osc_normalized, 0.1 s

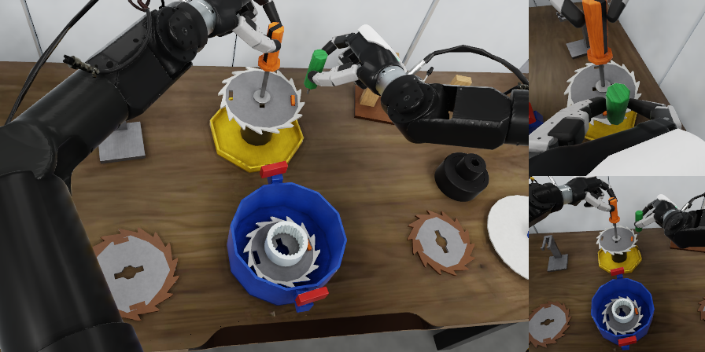R 610 -70 187, 32 74 -59, 93 -37 5, 24, tips -5 121 182, -4 163 178, -14 122 115, -33 124 111, -52 127 109. L 613 9 254, -13 -81 -58, 96 -24 11, 24, tips 9 122 179, 8 164 176, 17 124 114, 36 124 110, 55 128 108. Camera 84 181 724, 50 -20 -84, -16 -98 14

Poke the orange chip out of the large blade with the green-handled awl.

[0.004, 0.022, -0.022, 0.019, 0.009, -0.012, 0.99, 0.000, 0.000, 0.000, 0.000, 0.000, 0.000, 0.000, 0.000, 0.000, 0.000, 0.000, 0.000, 0.000, 0.000, 0.000, 0.003, 0.004, -0.017, 0.000, 0.000, 0.000, 1.00, 0.000, 0.000, 0.000, 0.000, 0.000, 0.000, 0.000, 0.000, 0.000, 0.000, 0.000, 0.000, 0.000, 0.000, 0.000]
